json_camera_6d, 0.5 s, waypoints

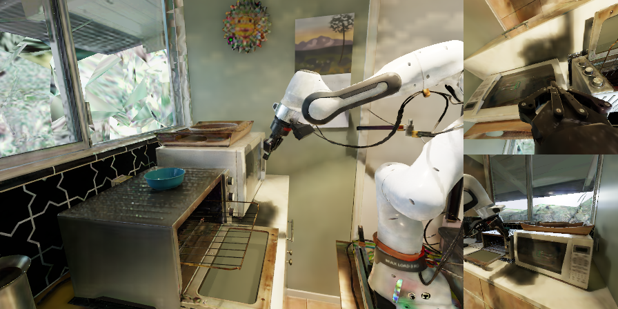R 137 8 941, -34 82 47, -58 21 -79, 0. Camera 499, -4 -97 -23
{"arm": {"position": [0.137, 0.008, 0.941], "rotation": [0.742, 0.539, -0.399, -0.576, 0.208, -0.790], "gripper": 0.000}}

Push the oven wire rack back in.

{"arm": {"position": [0.131, 0.086, 0.734], "rotation": [0.801, 0.514, -0.308, -0.468, 0.216, -0.857], "gripper": 0.000}}
